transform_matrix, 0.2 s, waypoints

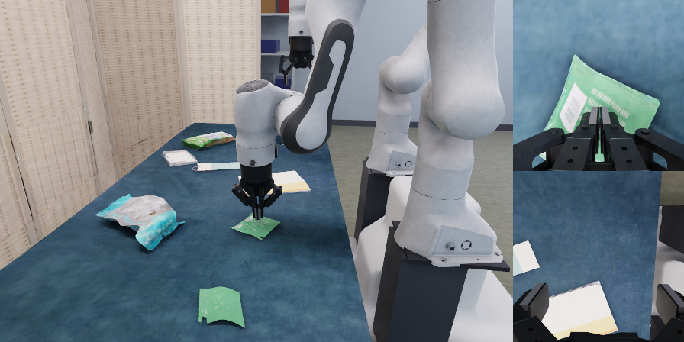R 330 -246 297, -2 1 -100, -100 -1 2, 85. L 409 227 38, -2 -14 -99, -100 -1 2, 1. Camera 296 1005 469, 14 -92 -38, -99 -15 0
right matrix: 0.015 -1.000 -0.022 0.330 -1.000 -0.015 0.007 -0.246 -0.008 0.022 -1.000 0.297; gripper: 0.085
left matrix: 0.010 -1.000 -0.018 0.409 -0.990 -0.008 -0.139 0.227 0.139 0.019 -0.990 0.038; gripper: 0.001

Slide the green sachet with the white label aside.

left matrix: 0.008 -1.000 -0.023 0.410 -0.991 -0.005 -0.131 0.228 0.131 0.024 -0.991 0.029; gripper: 0.000
